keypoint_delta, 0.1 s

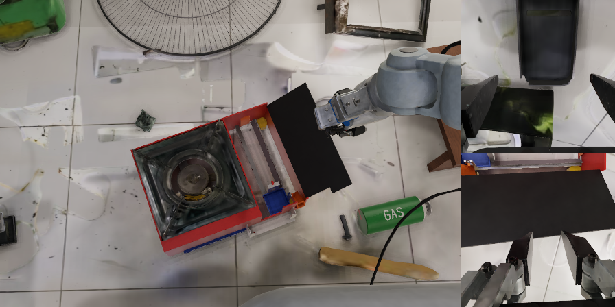R 205 974 365, -23 97 13, -32 -19 93, 30. L -571 1107 158, -24 97 9, 22 14 -97, 86. Camera 1183, 0 96 30, 100 0 0

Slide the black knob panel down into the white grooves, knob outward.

R500500500501501496499499505 L499500501500500498500501498
